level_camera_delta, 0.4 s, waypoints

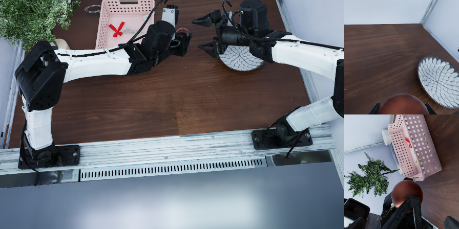R 79 641 555, -85 36 38, 25 92 -31, 84. L 29 672 575, 52 40 75, 85 -31 -42, 46. Camera 843, -1 92 39, 100 1 0

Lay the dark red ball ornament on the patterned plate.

R487508503500500499501 L499498500500500500489
